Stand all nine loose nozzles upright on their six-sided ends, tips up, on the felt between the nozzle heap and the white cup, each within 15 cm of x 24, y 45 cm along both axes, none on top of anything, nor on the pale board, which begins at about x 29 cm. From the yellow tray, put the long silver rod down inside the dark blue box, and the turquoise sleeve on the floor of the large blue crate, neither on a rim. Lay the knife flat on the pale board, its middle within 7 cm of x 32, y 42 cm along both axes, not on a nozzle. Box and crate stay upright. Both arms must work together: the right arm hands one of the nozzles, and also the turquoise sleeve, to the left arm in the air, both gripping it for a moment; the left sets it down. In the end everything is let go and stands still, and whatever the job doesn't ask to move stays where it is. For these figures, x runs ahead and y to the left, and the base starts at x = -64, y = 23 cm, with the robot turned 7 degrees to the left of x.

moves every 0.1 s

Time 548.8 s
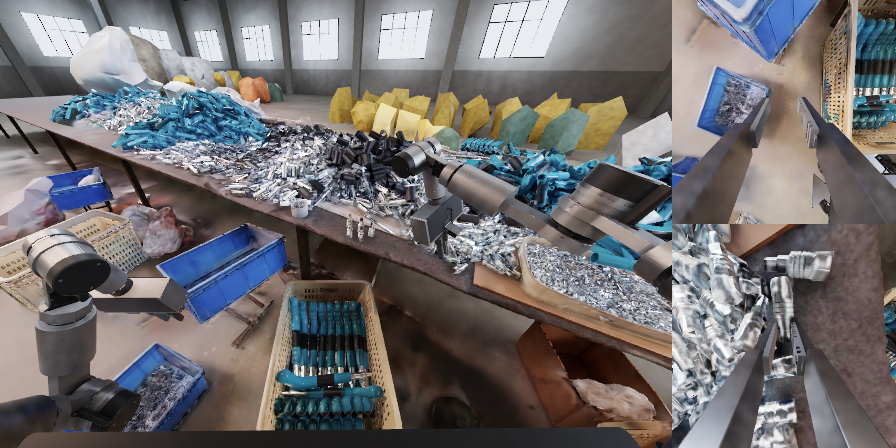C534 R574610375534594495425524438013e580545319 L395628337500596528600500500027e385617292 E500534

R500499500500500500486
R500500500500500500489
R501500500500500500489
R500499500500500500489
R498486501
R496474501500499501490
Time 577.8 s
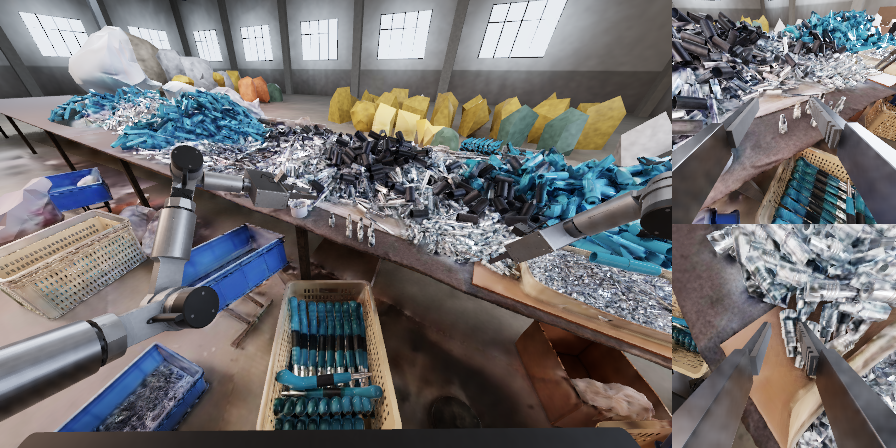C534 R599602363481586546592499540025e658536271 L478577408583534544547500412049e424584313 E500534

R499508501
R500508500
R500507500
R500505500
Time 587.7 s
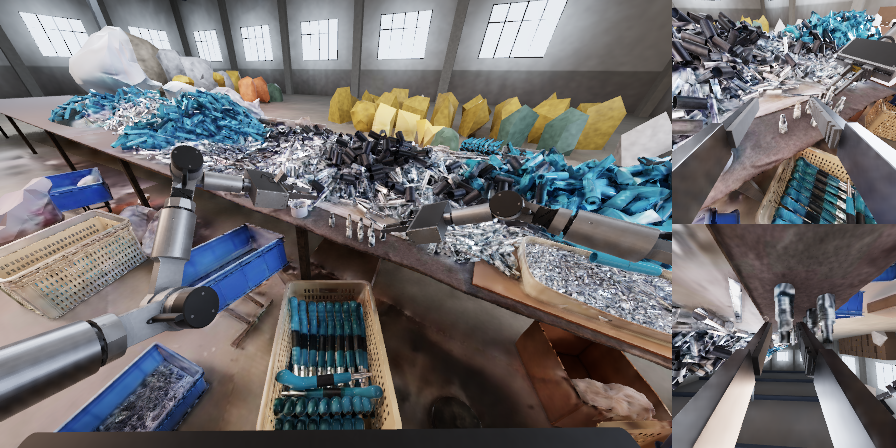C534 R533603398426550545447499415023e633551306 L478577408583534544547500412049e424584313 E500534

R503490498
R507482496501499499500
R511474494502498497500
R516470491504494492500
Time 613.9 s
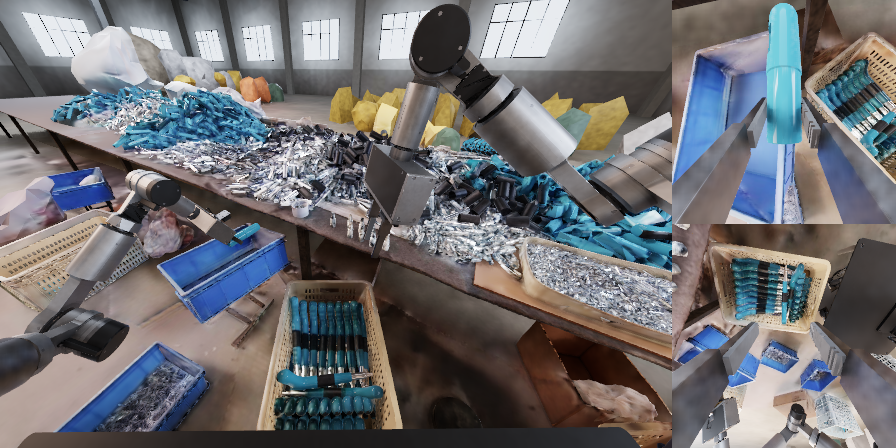C534 R513574342483598497515499401049e579531315 L410616401523584549581511443029e377592309 E500534

L358524517503477511490e460509478
L385518505502481510490e469506482
L458506499500493504490e489502493
L493501500
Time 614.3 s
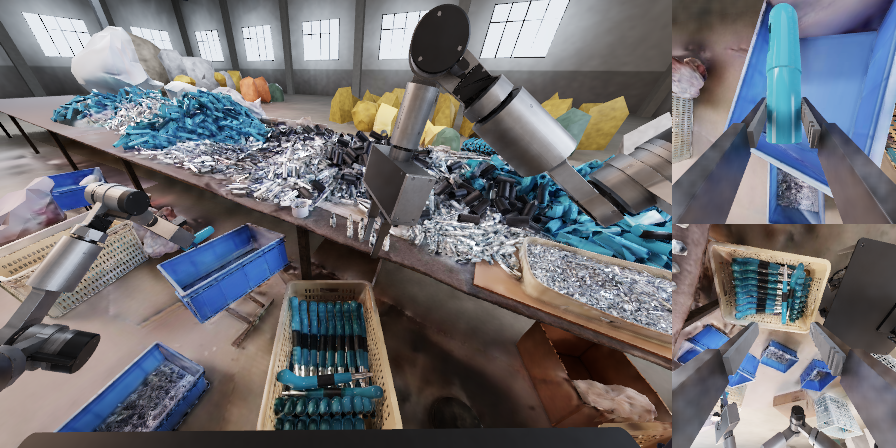C534 R513574342483598497515499401049e579531315 L374622403503585553590521461029e367594304 E500534

hold
hold
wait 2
L501504502e500501499
L503514509500500499490e503502500
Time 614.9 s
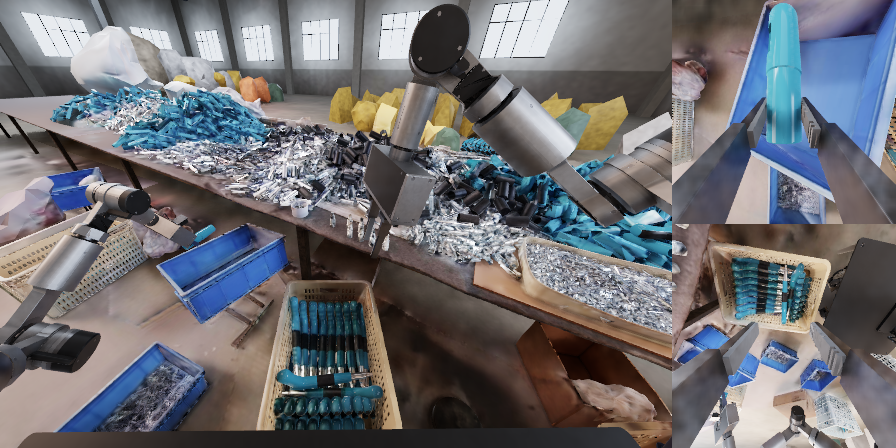C534 R513574342483598497515499401049e579531315 L375622405504584554590521461029e367594304 E500534

L504527516500501498490e506503502
L505539520500501498490e509504502
L505548522e511504503
L503555520499500499490e513503504
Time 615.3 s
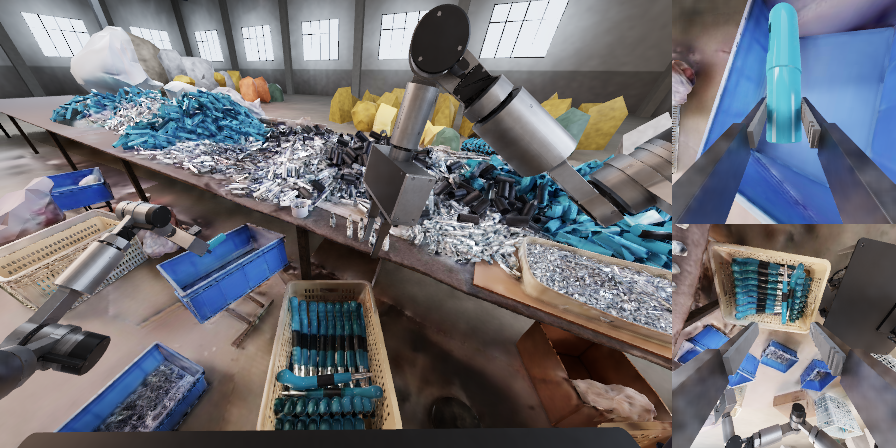C534 R513574342483598497515499401049e579531315 L377640414507584554590518460029e371595305 E500534

L502559518e514503504
L500558513e513503503
L498553507501499501490e511504502
L496545503501499502490e510504501
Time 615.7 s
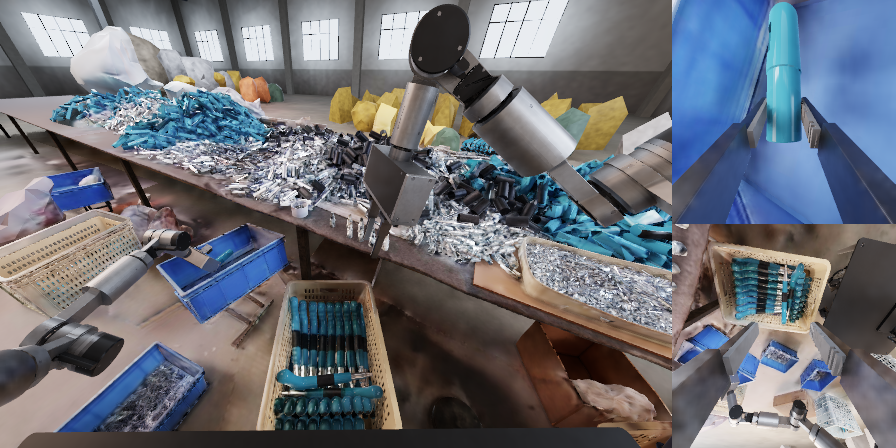C534 R513574342483598497515499401049e579531315 L376665418505584554590519461029e376597306 E500534

L496535500e508501502
L498520500500500501490e505500502
L499506499e502499501
hold
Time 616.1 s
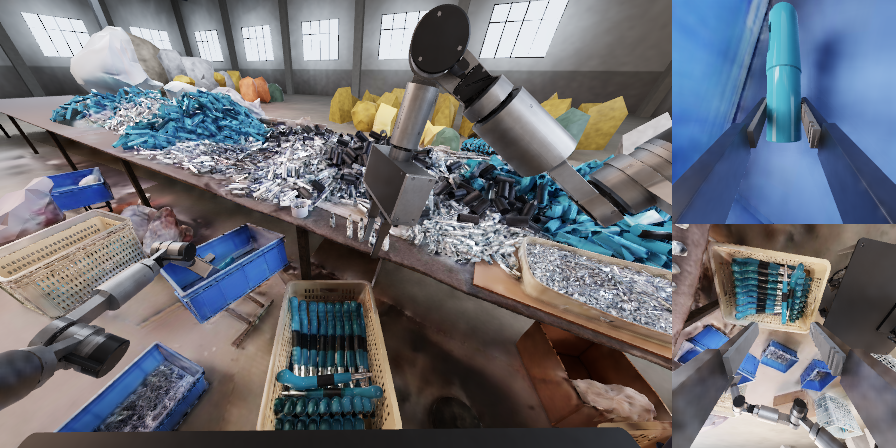C534 R513574342483598497515499401049e579531315 L375672418504584553590520461029e378597307 E500534

hold
hold
hold
L500503502
L501506504
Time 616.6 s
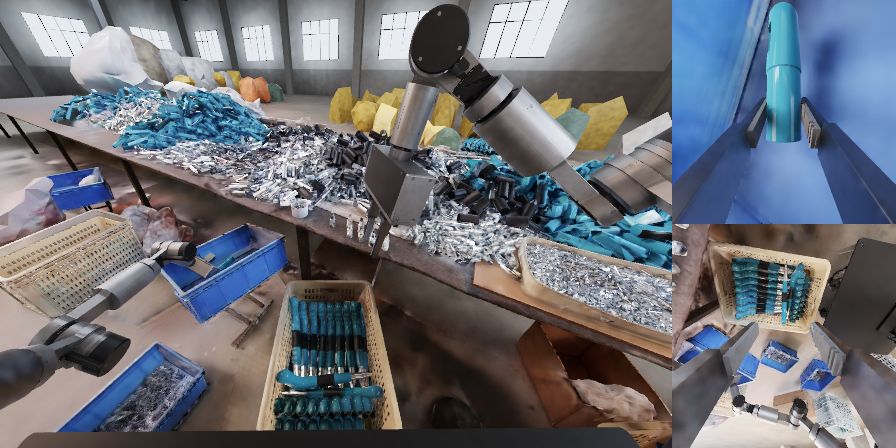C534 R513574342483598497515499401049e579531315 L375673419504584554590521461029e379597307 E500534

L501507504
L501507503
L501506502
L501506501
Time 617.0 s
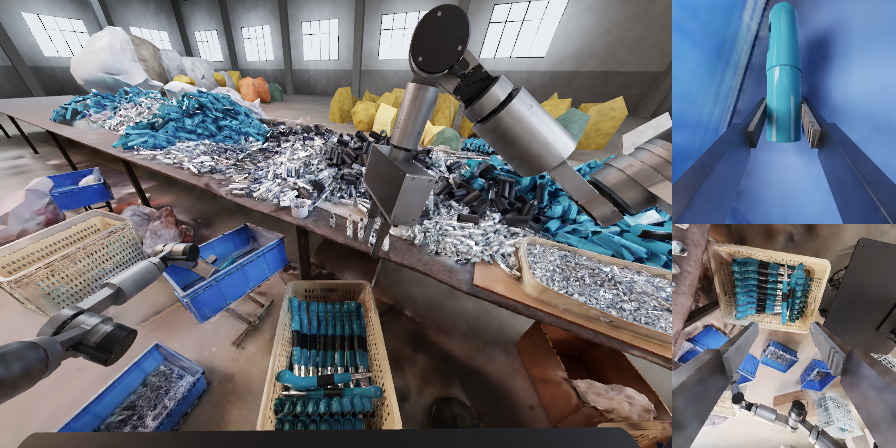C534 R513574342483598497515499401049e579531315 L375676420504584554590521461029e381594310 E500534

L500505501
L500503501
L501500501500500500515
L501499500500500500515
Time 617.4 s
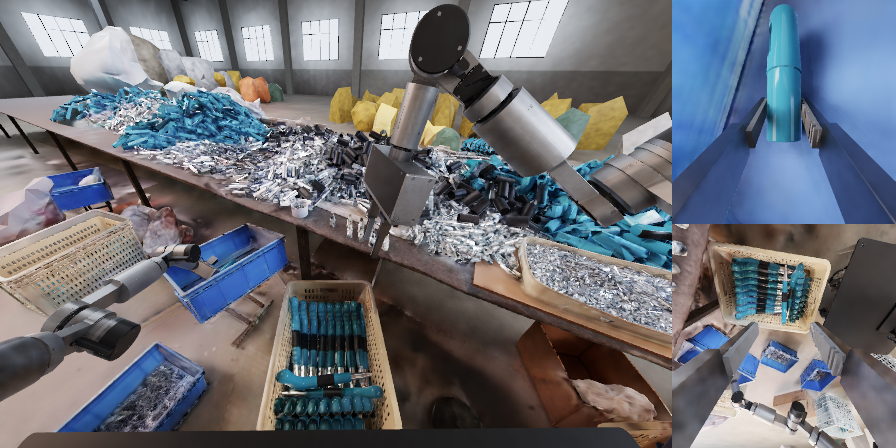C534 R513574342483598497515499401049e579531315 L375677420504584554590521461036e383592311 E500534

L500499500500500501513
hold
hold
hold
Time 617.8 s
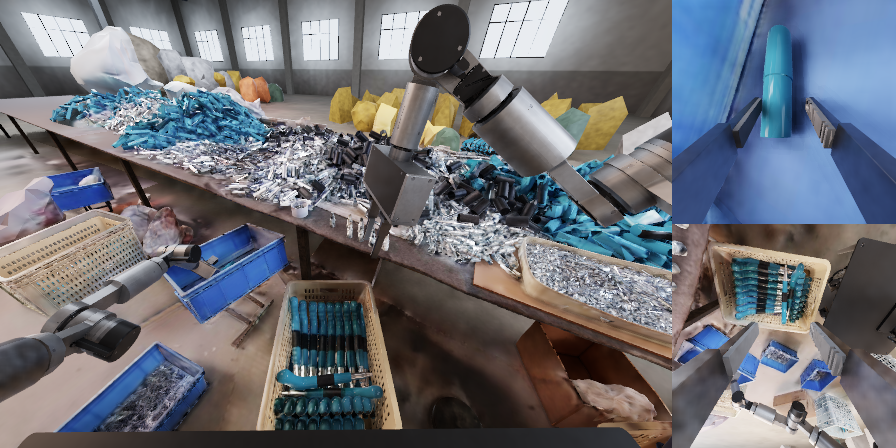C534 R513574342483598497515499401049e579531315 L375677420504584554590521461043e382593310 E500534

hold
L500491497
L499483495
L497469489
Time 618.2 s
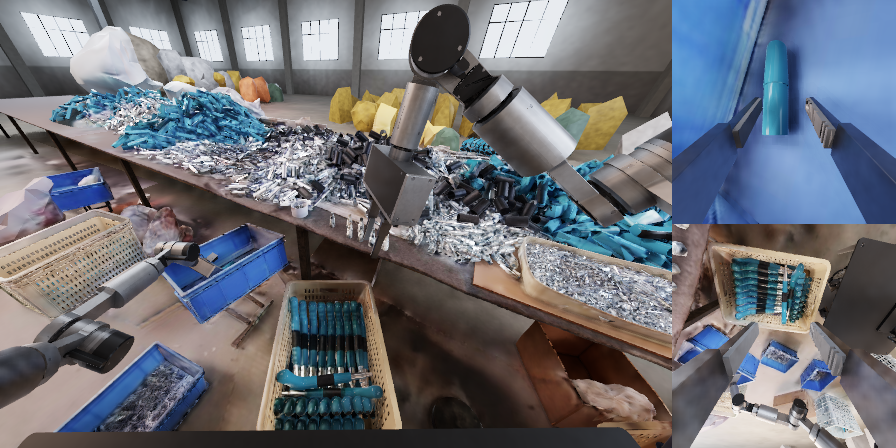C534 R513574342483598497515499401049e579531315 L377671418504584554589521460043e379597307 E500534

L499455487
L497454483
L498449485
L498450485
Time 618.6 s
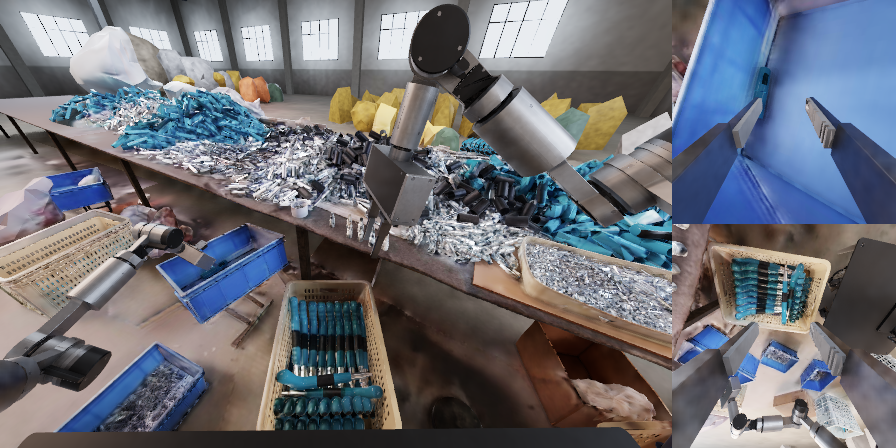C534 R513574342483598497515499401049e579531315 L376653413504584553589521460043e371600302 E500534

L499450485
L499450486
L499450486
L499458489
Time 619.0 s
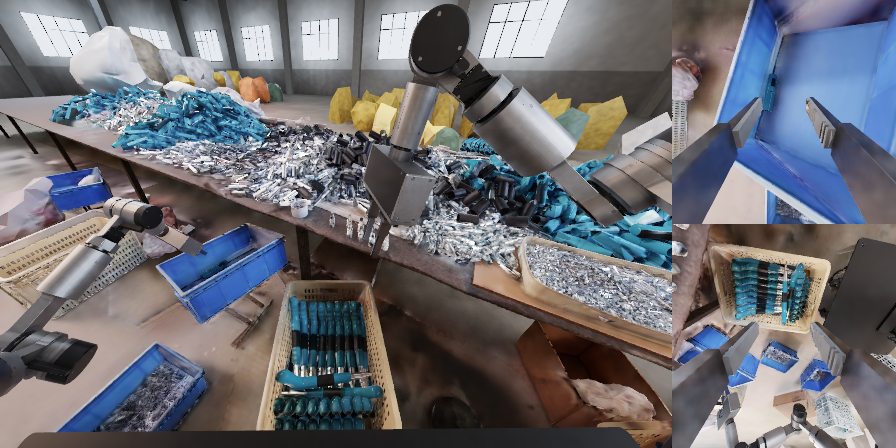C534 R513574342483598497516499401049e579531315 L376630406503584553589522460043e366596302 E500534

L499469492
L500481496
L500491499
L500497499
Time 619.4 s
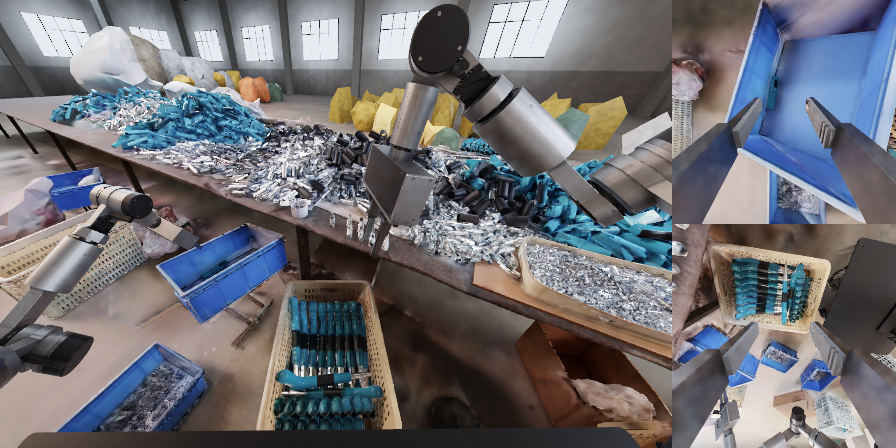C534 R513574342483598497515499401049e579531315 L375623404503585553589521460043e365593303 E500534

hold
hold
hold
hold
